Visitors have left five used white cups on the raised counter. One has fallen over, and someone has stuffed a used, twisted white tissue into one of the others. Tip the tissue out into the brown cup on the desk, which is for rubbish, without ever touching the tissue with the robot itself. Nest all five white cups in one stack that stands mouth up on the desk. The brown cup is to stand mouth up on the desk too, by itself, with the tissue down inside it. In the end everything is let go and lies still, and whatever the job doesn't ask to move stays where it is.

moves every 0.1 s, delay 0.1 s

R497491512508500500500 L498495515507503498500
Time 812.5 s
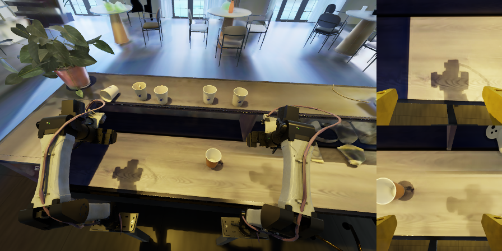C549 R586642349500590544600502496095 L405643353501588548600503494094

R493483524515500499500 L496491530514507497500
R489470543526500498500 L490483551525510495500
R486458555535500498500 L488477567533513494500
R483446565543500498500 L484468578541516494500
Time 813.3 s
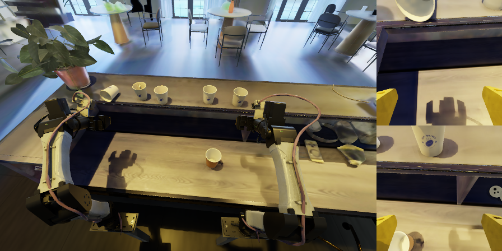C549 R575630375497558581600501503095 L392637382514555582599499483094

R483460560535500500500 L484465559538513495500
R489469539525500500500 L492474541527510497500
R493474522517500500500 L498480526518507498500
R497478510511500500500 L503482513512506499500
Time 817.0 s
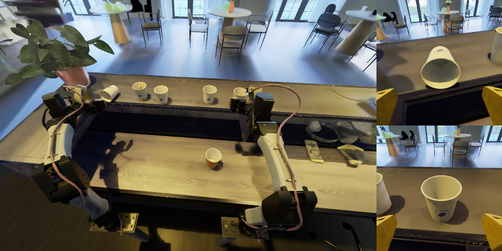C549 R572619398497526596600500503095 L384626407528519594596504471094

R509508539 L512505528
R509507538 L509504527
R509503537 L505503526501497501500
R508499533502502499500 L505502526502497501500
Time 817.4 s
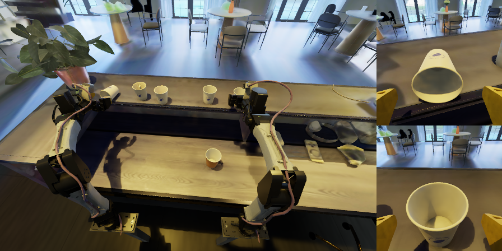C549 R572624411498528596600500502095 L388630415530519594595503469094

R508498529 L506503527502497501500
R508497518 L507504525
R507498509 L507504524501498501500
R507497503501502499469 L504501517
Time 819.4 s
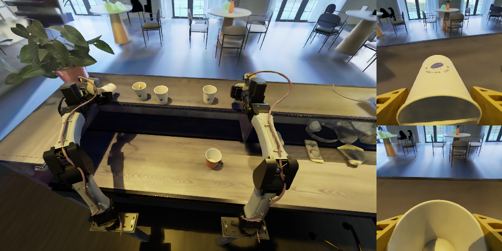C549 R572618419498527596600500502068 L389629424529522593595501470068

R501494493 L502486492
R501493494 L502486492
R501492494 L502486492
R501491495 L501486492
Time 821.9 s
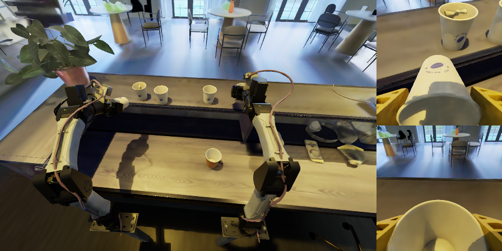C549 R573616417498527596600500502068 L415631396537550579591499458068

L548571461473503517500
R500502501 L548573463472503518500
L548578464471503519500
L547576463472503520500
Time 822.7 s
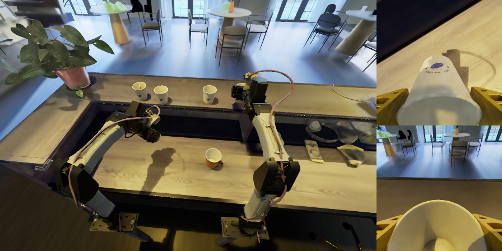C549 R573616417498527596600500502068 L457667375528589537580500440068

L546555461477503520500
L542555459477504521500
L538556458477505523500
L523554467476503524500
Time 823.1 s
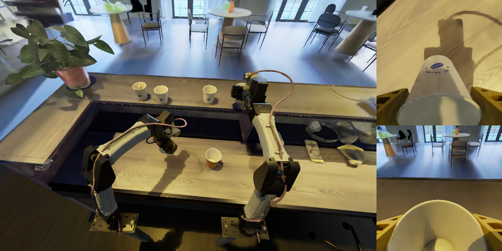C549 R573616417498527596600500502068 L477681365517598514573497432068

L511550476476502526500
L500544488480500524500
L494540495483499521500
L489537493488499517500
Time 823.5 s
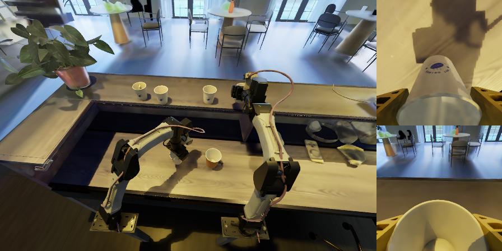C549 R573616417498527596600500502068 L488694362502600496571496429068

L487535492491499513500
L484527489493499511500
L484522489494499510500
L486520490494499510527
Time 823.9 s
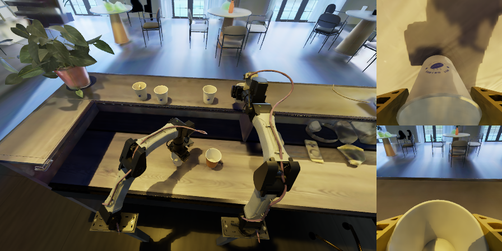C549 R573616417498527596600500502068 L488700363498600491571496430068

L487518491495500509527
L488517493495500508517
L489518494496500508500
L492502497502500501500
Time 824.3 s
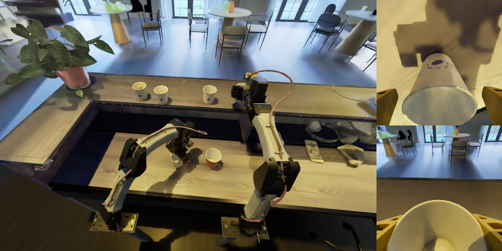C549 R573616417498527596600500502068 L488701363497600491571496430094

L495487499508500495500
L488468507516497489500
L486448517523495483500
L476440532529492480500
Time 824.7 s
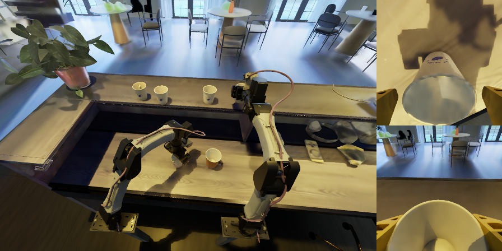C549 R573617417498527596600500502068 L486697362504600499572496430094

L467444543531489480500
L461450549532487482500
L460451551532487482500
L463448550533487482500
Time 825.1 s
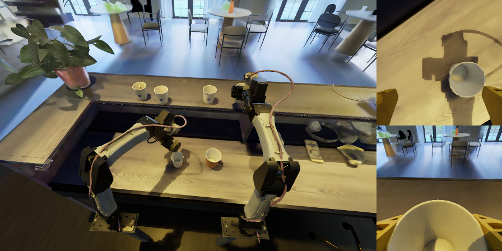C549 R573617417498527596600500502068 L475676373525591533580500440094

L464443550534488481500
L464438549536488482500
L463436549537488483500
L462434547538487483500
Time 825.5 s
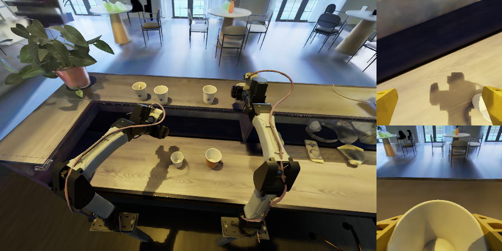C549 R573617417498527596600500502068 L460657386531568566589503454094

L461432546539487484500
L458433544539486485500
L456432542539485485500
L459448542534485488500
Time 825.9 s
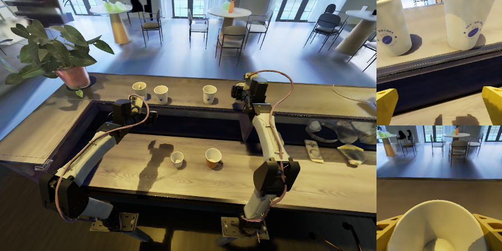C549 R573617417498527596600500502068 L445638399526535590595505470094

L463463542528486490500
L476475531520491492500
L485487522512495495500
L494494511507497497500
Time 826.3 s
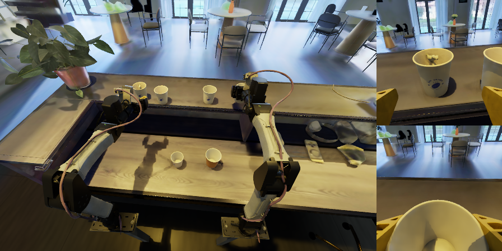C549 R573617417498527596600500502068 L434624409517507598598503483094

L497496506505498498500
L498501506502498499500
L499505506
L499507506
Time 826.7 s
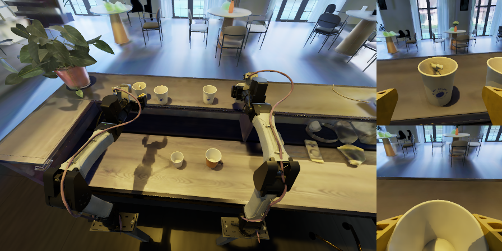C549 R573617417498527596600500502068 L433621410516502599599503484094

L499507506
L499507506
L499507506
L499507506
L499506505
L499506504
L499504502
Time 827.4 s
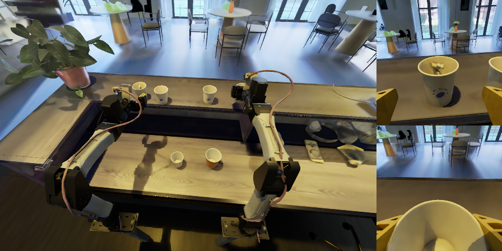C549 R573617417498527596600500502068 L433622411516502599599503484094

L499502501
L500502501
L500502501
L500503501
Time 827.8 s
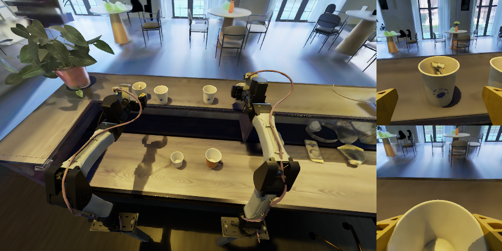C549 R573617417498527596600500502068 L433622411515502599599503485094

L499503501
L499503501
L500503501
L500503501
L500503501
L500503501
R486504492497495499500 L502505511500500499500
R472508484495491497500 L503507522
R455511468493487497500 L505508532
R445507453493484496500 L505505535
R440502443495484496500 L505500534
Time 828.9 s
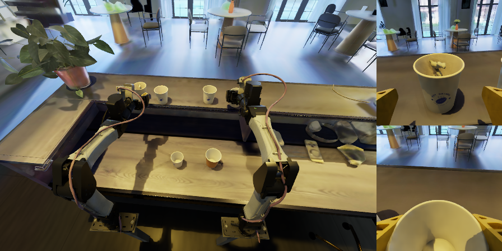C549 R564624414492535594600499509068 L434627418515504599599502485094

R440499441497484496500 L504497532
R439508447497484496500 L504497529
R440519453495485496500 L503499526
R440528461494485496500 L501499517
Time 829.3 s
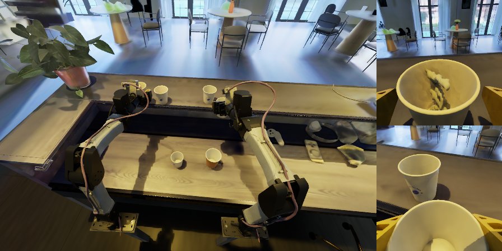C549 R543626396475538589596497528068 L435629429515503599599502485094

R441530467495485497500 L500498509
R440540474494486497500 L499495503501500500469
R439548479494486497500 L499493502501500500469
R439547480495486498500 L499496503500500500483
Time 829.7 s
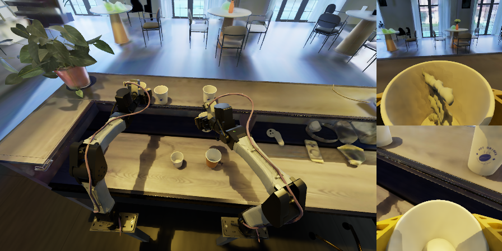C549 R521640384461548579589496546068 L436630432515503599599502485073

R439546482495486499500 L499501503498500500500
R439545482494486499500 L497486496499500500500
R437543480495485500500 L496468488
R438541480495485500500 L496463486500500500506
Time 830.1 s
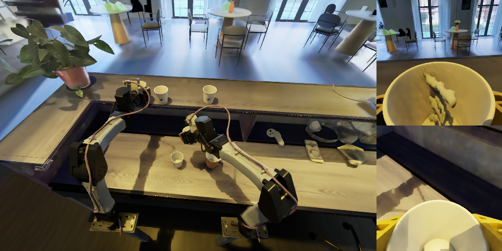C549 R501657376450556567579497561068 L436628433515503599599502485067

R440541480495485500500 L497463485
R454535486498489502500 L497473486
R467531491500492503500 L497482489
R482526497502496505500 L498488491
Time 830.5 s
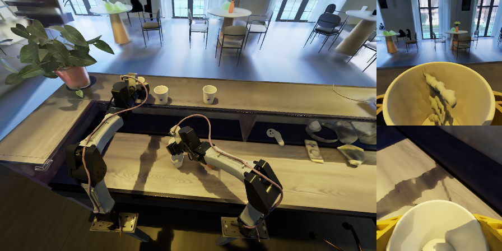C549 R484672368443560555569499572068 L436621431515502599599502485067

R489522502504498506500 L498489492
R492518504507499509500 L498487492
R492514505510499511500 L498486492
R494503503517499517500 L498485492
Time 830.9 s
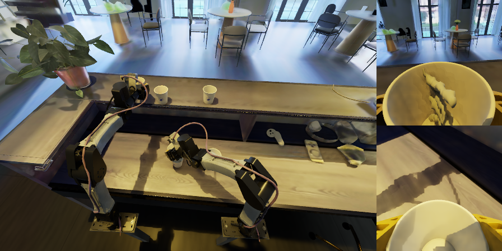C549 R482682367440557556568499573068 L436621431515503599599502485067

R496492500523498523500 L498485492
R500492496525498524500 L498485492
R503496494524498523500 L498486492
R502507495516499516500 L498486493
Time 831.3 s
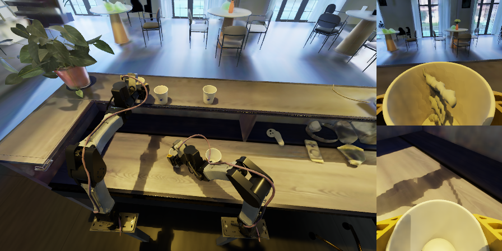C549 R484689365432538563568499574068 L436621431515504599599502485067

R502515496509499509500 L498487494
R500513498504499504500 L499490495
R501514498500499500500 L499493496
R501515498497499498527 L499493496
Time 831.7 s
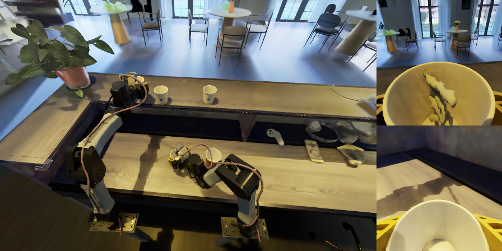C549 R484692364428523566567499574068 L435619430515503599599502485067

R501516498496499497527 L499493496
R501517497496499496516 L499493496
R502516497496499496500 L499493497
R505502494495499495500 L499494498
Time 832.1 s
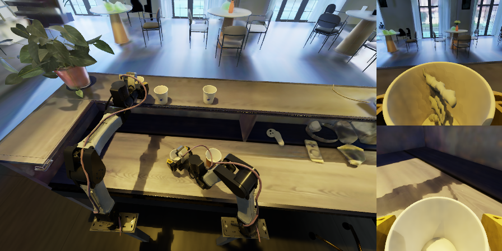C549 R485694364428524566567499574094 L435619430515503599599502485067

R509489490495499495500 L499496498
R520471493495502495500 L499496498
R528453499497504497500 L499496498
R536443514497508498500 L499496498
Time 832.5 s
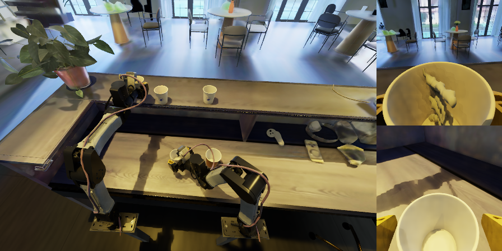C549 R487689361429528565568499574094 L435619429515503599599502485067

R543445527496511498500 L499496498
R546448536495513497500 L499496498
R546449537494513497500 L499496498
R547450534493512497500 L499496498
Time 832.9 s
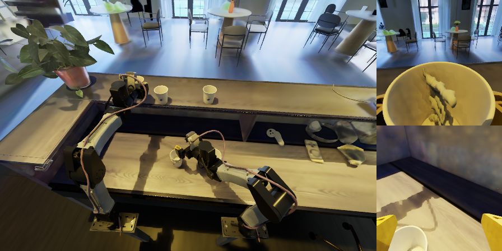C549 R500668371438525575577499564094 L435619429515503599599502485067

R547450533493512497500 L499497499
R547458534492512497500 L499498499
R546466536490513497500
R547465536490514497500
